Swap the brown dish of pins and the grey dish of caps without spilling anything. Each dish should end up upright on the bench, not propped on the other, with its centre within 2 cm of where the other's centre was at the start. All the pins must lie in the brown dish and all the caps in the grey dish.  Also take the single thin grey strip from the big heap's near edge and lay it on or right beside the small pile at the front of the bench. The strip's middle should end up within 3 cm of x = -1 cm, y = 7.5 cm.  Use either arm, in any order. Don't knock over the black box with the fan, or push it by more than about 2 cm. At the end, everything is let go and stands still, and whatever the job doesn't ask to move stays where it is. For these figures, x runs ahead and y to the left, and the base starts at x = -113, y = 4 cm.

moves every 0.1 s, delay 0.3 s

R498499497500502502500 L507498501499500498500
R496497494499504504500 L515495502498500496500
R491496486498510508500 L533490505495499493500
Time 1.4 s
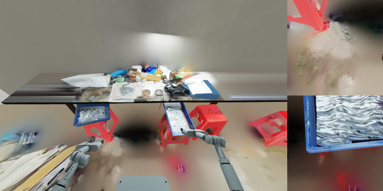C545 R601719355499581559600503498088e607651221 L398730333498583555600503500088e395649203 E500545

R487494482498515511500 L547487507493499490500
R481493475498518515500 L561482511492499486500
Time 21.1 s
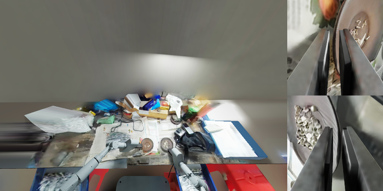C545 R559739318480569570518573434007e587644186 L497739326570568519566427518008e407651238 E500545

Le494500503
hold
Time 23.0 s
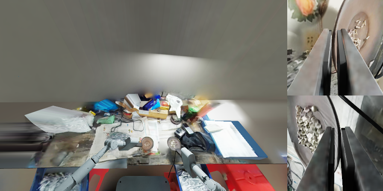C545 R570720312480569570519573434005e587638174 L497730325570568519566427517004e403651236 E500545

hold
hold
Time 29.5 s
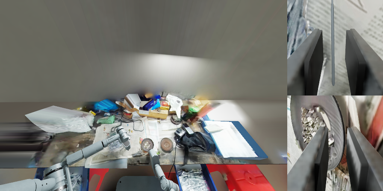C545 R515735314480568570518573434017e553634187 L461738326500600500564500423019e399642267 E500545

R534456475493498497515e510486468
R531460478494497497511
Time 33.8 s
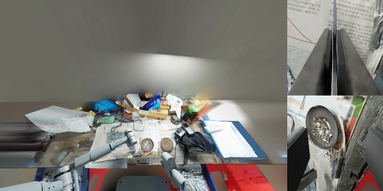C545 R534707297479579558526561425049e557624166 L478734319499600500530501405003e411643265 E500545

L510513497500503500498e518502488
L504511498
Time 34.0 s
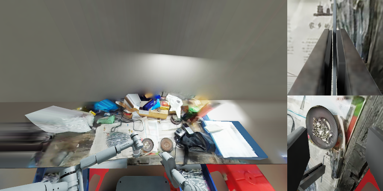C545 R534708297479579558526561425049e557624166 L487735314500600500512500401003e417642264 E500545

L501508498
L500504500
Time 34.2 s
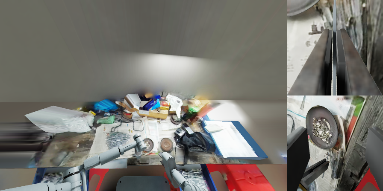C545 R534708297479579558526561425049e557624166 L491737314500600501506501400003e421642264 E500545

hold
hold
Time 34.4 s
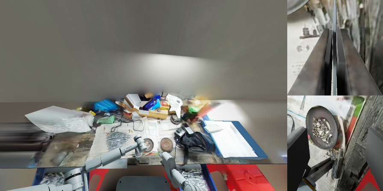C545 R534708297479579558526561425049e557624166 L491739313499600500506500400003e423642262 E500545

hold
L500499500500500500514
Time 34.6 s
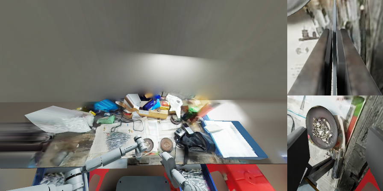C545 R534708297479579558526561425049e557624166 L491740313500600500506500400003e423642262 E500545

L500499500500500500508
L500492500
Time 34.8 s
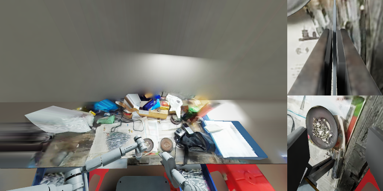C545 R534708297479579558526561425049e557624166 L491740313500600500506500400003e423642262 E500545

L500484501
L499471500500500496515e490507487
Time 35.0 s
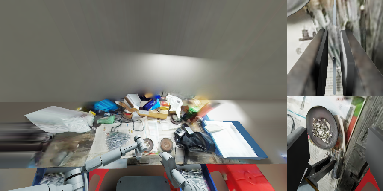C545 R534708297479579558526561425049e557624166 L491740313500600500506500400011e423642262 E500545

L496461500501500492515e480511482
L492456498501500486529
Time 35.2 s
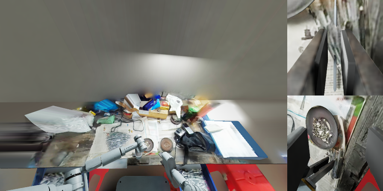C545 R534708297479579558526561425049e557624166 L491738314500600500506500400011e422643262 E500545

L490451498501500482525
L490464499501499487518
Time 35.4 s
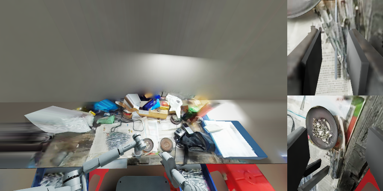C545 R534707297479579558526561425049e557624166 L491733314502600500505500400022e421643261 E500545

L493479499500500492509
L496492499500500496500
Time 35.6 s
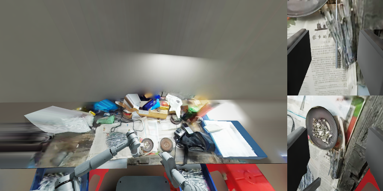C545 R534707297479579558526561425049e557624166 L490723314512599501505501400041e414646257 E500545

L498498500
hold
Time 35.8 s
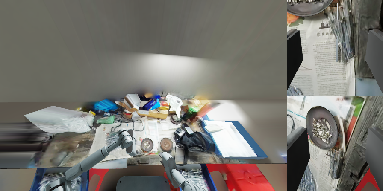C545 R534707297479579558526561425049e557624166 L488714314524597502506501400058e406648253 E500545

hold
hold
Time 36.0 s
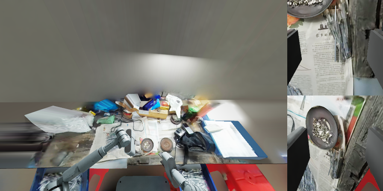C545 R534707297479579558526561425049e557624166 L487712313526597502505500400060e405648252 E500545

hold
hold
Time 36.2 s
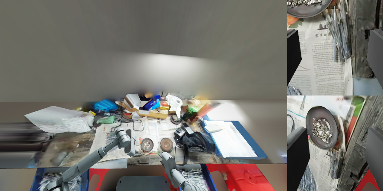C545 R534707297479579558526561425049e557624166 L487712313526597502505500400060e404648252 E500545

hold
hold
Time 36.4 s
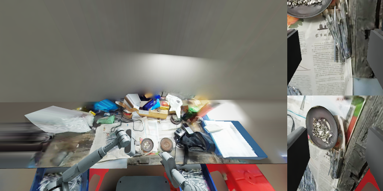C545 R534707297479579558526561425049e557624166 L487712313526597502505500400060e404648252 E500545

hold
hold
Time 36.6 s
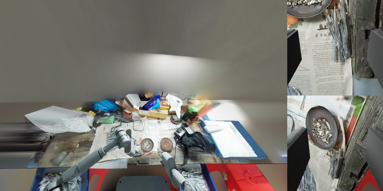C545 R534707297479579558526561425049e557624166 L488712313526596502505500400060e404648252 E500545

hold
hold
